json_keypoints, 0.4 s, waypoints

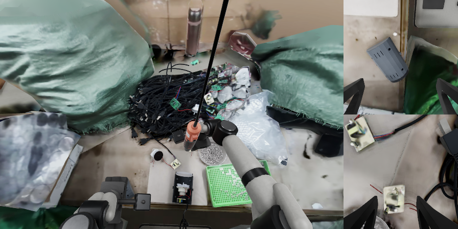R 542 -56 41, -15 27 -95, 95 30 -7, 47. L 309 184 153, 1 1 -100, -100 -2 -1, 89. Camera 296 8 788, 46 3 -89, 3 -100 -2
{"right": {"points": [560.1, -88.7, 155.0, 510.0, -66.2, 43.2, 573.8, -46.3, 38.6]}, "left": {"points": [308.4, 183.3, 273.0, 254.7, 183.5, 152.7, 363.6, 185.3, 153.4]}}

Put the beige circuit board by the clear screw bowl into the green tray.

{"right": {"points": [557.0, -88.6, 144.8, 506.2, -66.1, 33.1, 570.6, -45.9, 28.4]}}
